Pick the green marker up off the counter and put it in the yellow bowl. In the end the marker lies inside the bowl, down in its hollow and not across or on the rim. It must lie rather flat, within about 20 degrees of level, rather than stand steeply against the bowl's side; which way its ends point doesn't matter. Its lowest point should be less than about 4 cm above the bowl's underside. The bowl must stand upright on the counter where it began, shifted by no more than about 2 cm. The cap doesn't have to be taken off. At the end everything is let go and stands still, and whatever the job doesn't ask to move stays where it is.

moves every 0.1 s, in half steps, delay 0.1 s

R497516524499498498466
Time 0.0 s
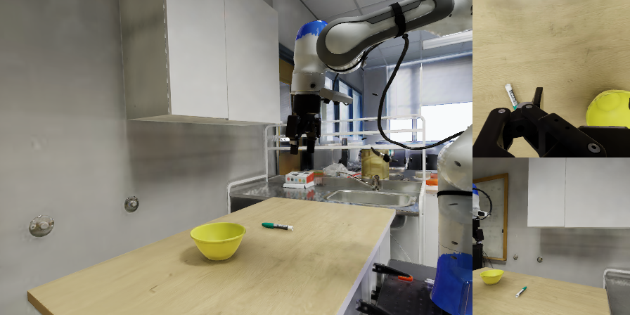C502 R544510439491599508430500428089e655441376

R494534550499496498466
R490548574497492497470
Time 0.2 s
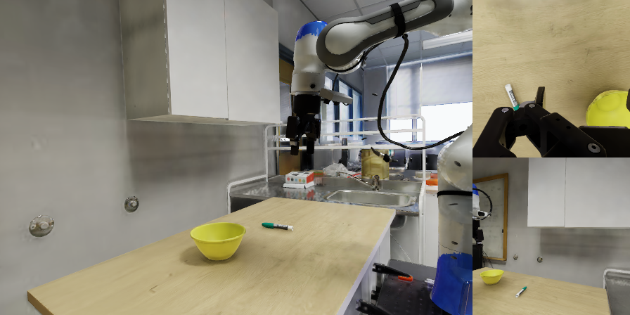C502 R544511440491599508431500428076e654440377

R489544570499494498479
R489546576499492496489
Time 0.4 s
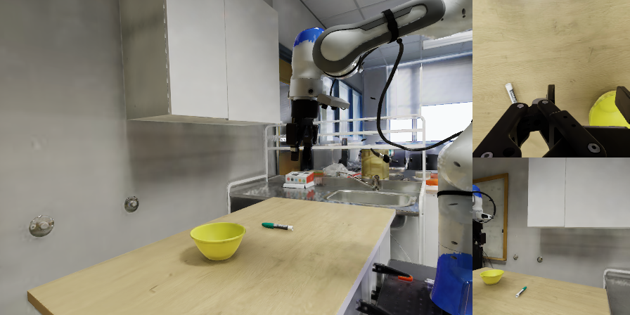C502 R544515445492599507432499427057e652439379

R485546579499492498500
R484546588499490498500
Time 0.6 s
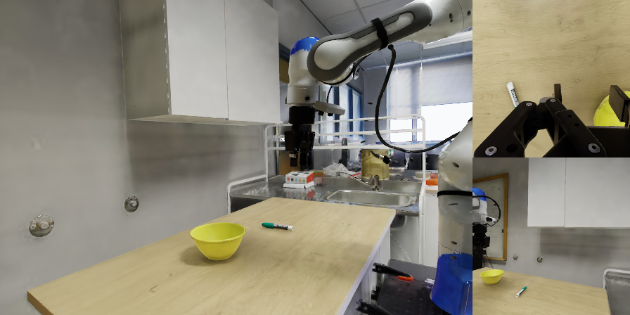C502 R543519450493600506433499426054e648437381

R486536573499494498500
R485536577501492498500
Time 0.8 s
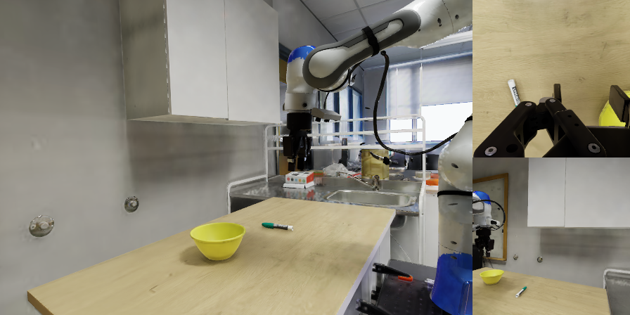C502 R543523455493600505434499425055e645436384

R482536582501492498500
R481540591501490496500
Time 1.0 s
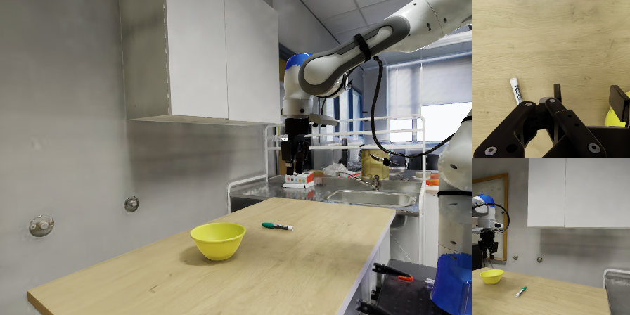C502 R542526459493600505435499424055e642435387

R482532576499492496500
R482534580499492496500
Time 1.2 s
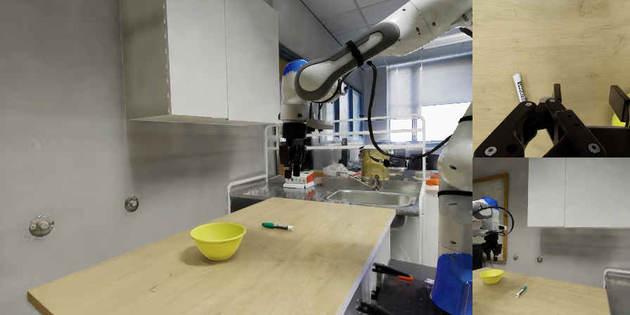C502 R542529464494600504437499423055e638434391

R481538585501492498500
R480542595501492498500
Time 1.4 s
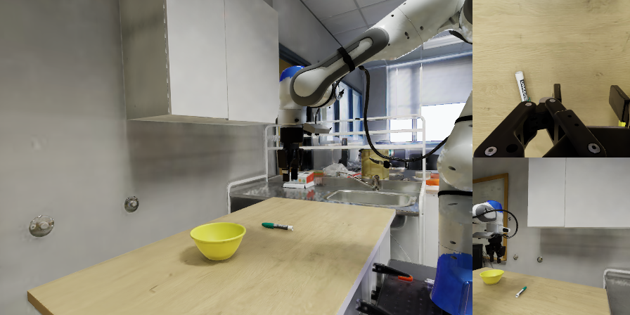C502 R541532469495600503438499421055e634433394

R484534580501494498500
R484538582499492496500
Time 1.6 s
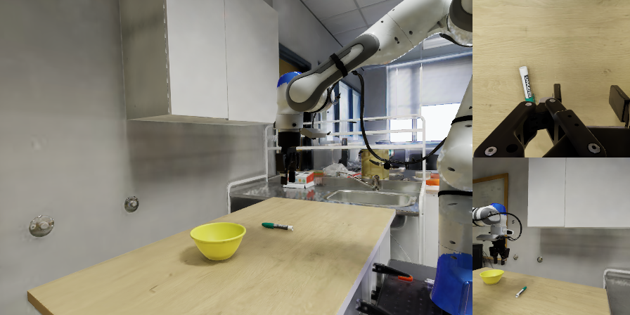C502 R540535474495600503439499421055e630433398

R481540585501492496500
R481544593501490498500
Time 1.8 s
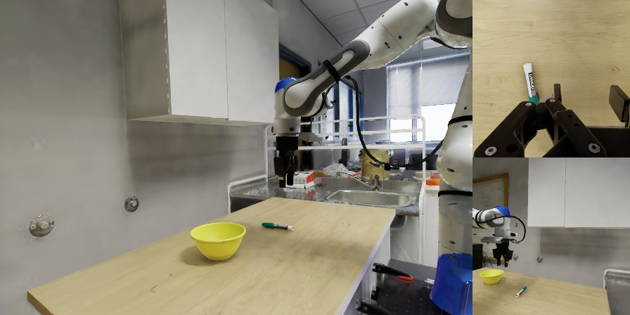C502 R539538478496600502440499420055e626433402

R484536580501492498500
R484540582501492498500
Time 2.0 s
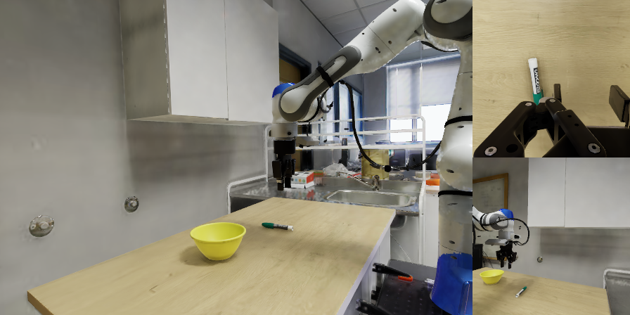C502 R539542484497600501442499419055e623433406

R483542584501492498500
R482546589501490498500
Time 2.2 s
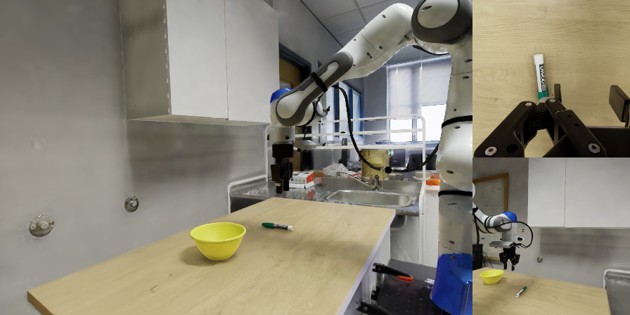C502 R538545488497600501443499418055e619434410

R483538578501492498500
R485538571499494498500
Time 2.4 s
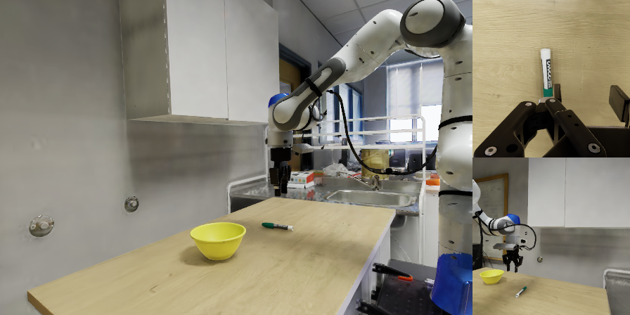C502 R537549493498600500445499417055e615435413

R484536561499494498500
R486532554502494499500
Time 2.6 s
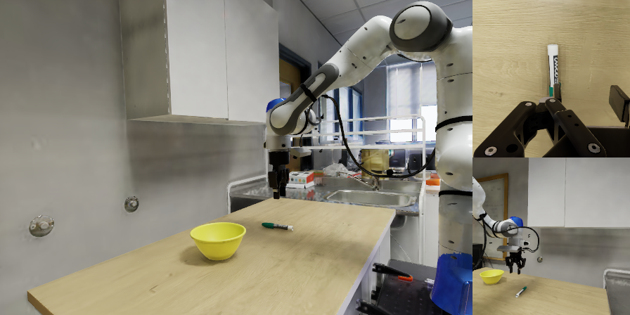C502 R537552496499600500446499416055e612436417

R486528546
R489522541502496499500
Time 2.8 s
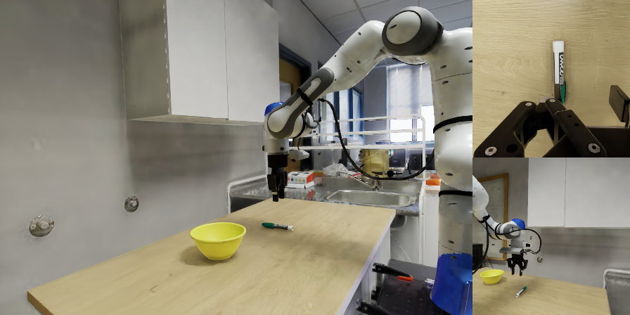C502 R536554499500600500447500415055e610437419

R490516536
R491512534
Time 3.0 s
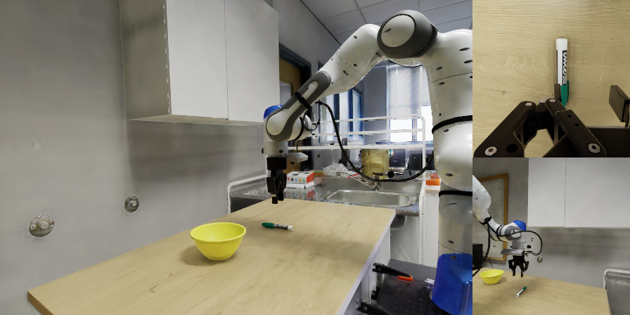C502 R536556500500600499447500415055e609438421

R493510533501496502500
R493510533
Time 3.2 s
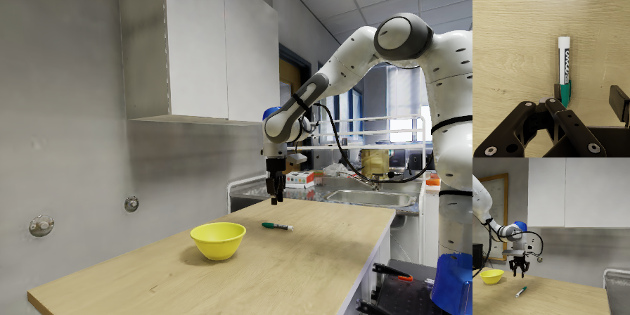C502 R536557501501600499448500415055e608439422

R492510531
R493506527
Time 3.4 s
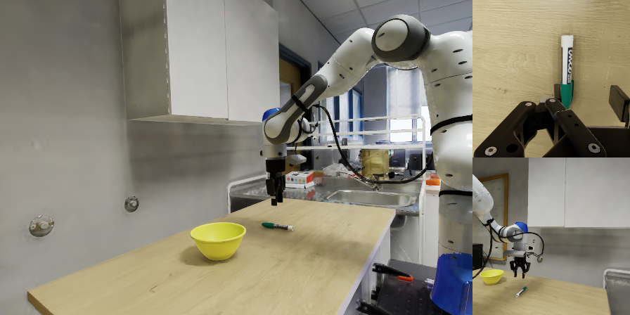C502 R536558503501600499448500414055e607439423

R492504521
R493500519
